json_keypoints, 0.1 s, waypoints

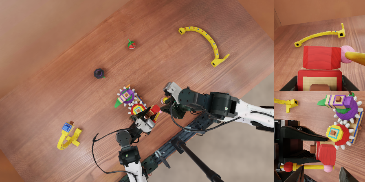R 205 -43 333, 38 55 -74, 24 -83 -50, 35. L 217 13 245, 18 -97 -15, -97 -14 -21, 31. Camera 253 65 1273, 7 -6 -100, -61 -79 0
{"right": {"points": [158.7, -108.9, 421.7, 198.1, -19.7, 346.6, 211.4, -65.8, 319.1]}, "left": {"points": [196.1, 129.5, 262.3, 192.4, 9.0, 239.5, 241.9, 16.3, 250.1]}}

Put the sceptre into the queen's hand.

{"right": {"points": [165.8, -186.1, 457.6, 238.1, -117.2, 385.6, 235.3, -164.2, 358.4]}, "left": {"points": [223.5, 128.7, 287.5, 238.1, 32.3, 216.7, 257.6, 35.3, 219.5]}}
